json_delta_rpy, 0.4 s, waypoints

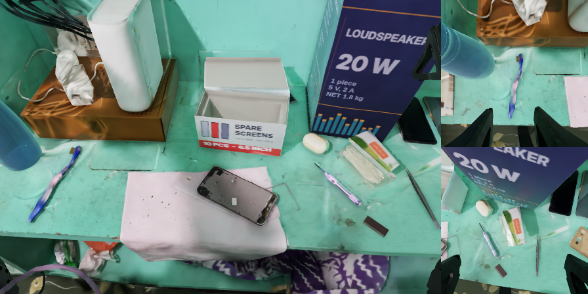R 270 -323 283, 50 5 -86, 11 -99 1, 90. L 252 364 242, 49 -1 -87, -1 -100 1, 35. Camera -76 3 532, 64 0 -77, 0 -100 0

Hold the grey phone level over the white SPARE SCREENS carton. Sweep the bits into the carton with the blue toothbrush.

{"right": {"position": {"x": -17.6, "y": 139.2, "z": -76.1}, "rotation": {"roll": 3.2, "pitch": -14.4, "yaw": 27.8}}, "left": {"position": {"x": -18.2, "y": 8.9, "z": -136.8}, "rotation": {"roll": 3.7, "pitch": -18.9, "yaw": -13.1}, "grip": 0.38}}
